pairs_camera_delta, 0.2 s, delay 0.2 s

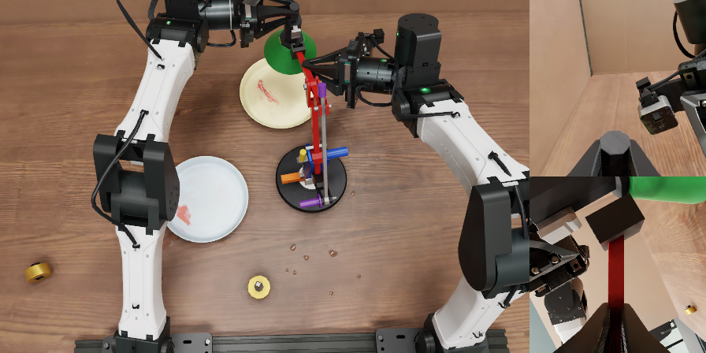R 76 -188 778, -93 -18 31, 10 69 71, 9. L 44 -279 763, 99 -6 9, 9 97 -25, 16. Camera 917, -1 -32 -95

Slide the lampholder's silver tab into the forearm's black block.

R: position x=+0 y=+0 z=+0 rotation rx=+0.0 ry=+0.1 rz=+0.0 grip=-9 | L: position x=+1 y=+1 z=+3 rotation rx=-0.4 ry=-0.1 rz=-0.2 grip=-16
